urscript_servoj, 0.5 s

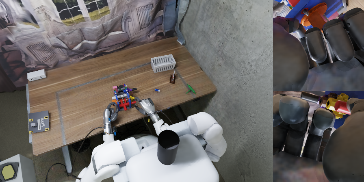R joints -80 -28 -35 -107 -70 -23 -35, 429 -55 78, 72 30 -62, -69 29 -66, 25, tips -49 -147 231, -46 -181 230, -8 -128 156, 13 -124 144, 20 -139 139. L joints 63 35 43 -78 6 -41 44, 449 84 97, 44 -90 -6, 90 44 -1, 0, tips -43 167 216, -45 171 217, -16 144 139, 0 148 130, 17 150 127. Camera -195 170 1238, 52 -19 -83, -34 -94 0
servoj([-1.4018, -0.4804, -0.6030, -1.8613, -1.2225, -0.4054, -0.6159]) # right
rq_move(187) # right
set_thumb([-0.049, -0.147, 0.231]) # right
set_index([-0.046, -0.181, 0.230]) # right
set_middle([-0.008, -0.128, 0.156]) # right
set_ring([0.013, -0.124, 0.144]) # right
set_little([0.020, -0.139, 0.139]) # right
servoj([1.0957, 0.6095, 0.7511, -1.3638, 0.1027, -0.7192, 0.7749]) # left
rq_move(255) # left
set_thumb([-0.043, 0.167, 0.216]) # left
set_index([-0.045, 0.171, 0.217]) # left
set_middle([-0.016, 0.144, 0.139]) # left
set_ring([0.000, 0.148, 0.130]) # left
set_little([0.017, 0.150, 0.127]) # left

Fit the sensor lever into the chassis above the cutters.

servoj([-1.4219, -0.5047, -0.5829, -1.8876, -1.2073, -0.3958, -0.6137]) # right
rq_move(179) # right
set_index([-0.046, -0.180, 0.230]) # right
